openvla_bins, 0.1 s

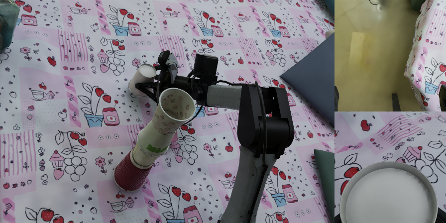R -69 -95 1015, -96 -20 20, 28 -72 63, 61. L -332 141 435, -53 9 84, 79 -32 53, 98. Camera 846, 33 -52 -79

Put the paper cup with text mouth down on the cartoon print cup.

128 128 128 128 128 128 156 128 128 128 128 128 128 255
